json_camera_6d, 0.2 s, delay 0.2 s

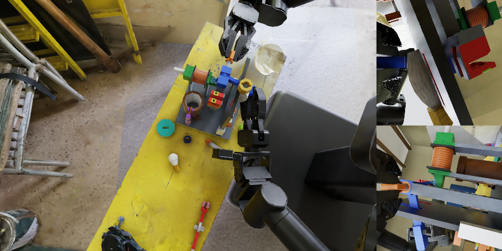R 123 -203 768, -30 90 -30, 93 35 13, 10. L 189 -98 785, 1 -100 6, 37 -6 -93, 18. Camera 913, 0 -20 -98
{"right": {"position": [0.123, -0.203, 0.768], "rotation": [-0.221, 0.242, 0.945, 0.927, 0.352, 0.127], "gripper": 0.010}, "left": {"position": [0.189, -0.098, 0.785], "rotation": [-0.928, -0.033, -0.370, 0.372, -0.056, -0.927], "gripper": 0.018}}

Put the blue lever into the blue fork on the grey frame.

{"right": {"position": [0.123, -0.198, 0.766], "rotation": [-0.088, 0.293, 0.952, 0.945, 0.326, -0.014], "gripper": 0.000}, "left": {"position": [0.189, -0.098, 0.785], "rotation": [-0.928, -0.032, -0.370, 0.372, -0.057, -0.927], "gripper": 0.000}}
